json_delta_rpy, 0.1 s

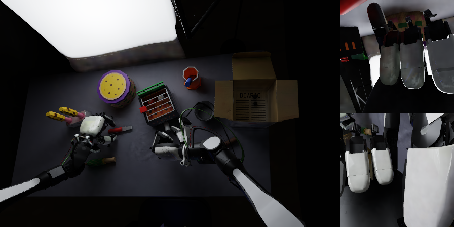R 421 -73 67, 39 17 -91, 40 -92 -1, 23, tips 40 96 67, 43 47 72, 22 73 5, 37 71 -9, 48 71 -25. L 440 181 23, 11 -75 -65, 99 14 0, 32, tips 44 -100 71, 44 -41 74, 22 -72 11, 34 -72 -3, 47 -70 -18. Camera 312 -245 867, 22 19 -96, 0 -98 -20

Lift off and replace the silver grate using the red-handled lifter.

{"right": {"grip": 0.32}, "left": {"position": {"x": 0.2, "y": 0.1, "z": -3.0}, "grip": 0.32}}
